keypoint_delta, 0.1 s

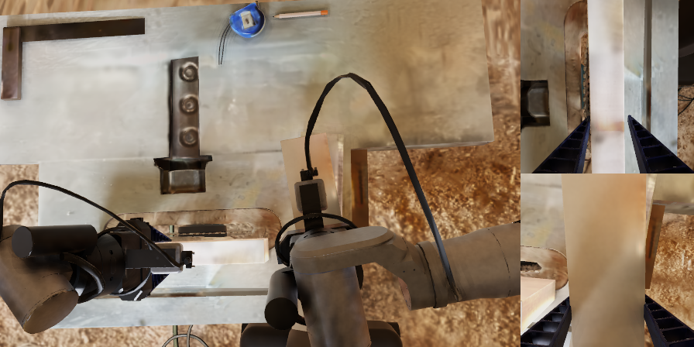R 12 806 -13, -4 96 28, 99 0 16, 77. L -246 799 -53, 36 93 2, 5 0 -100, 49. Camera 873, -11 99 11, 99 11 0

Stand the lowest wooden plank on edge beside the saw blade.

R498474498520502500481494514 L499481502500500495500499504
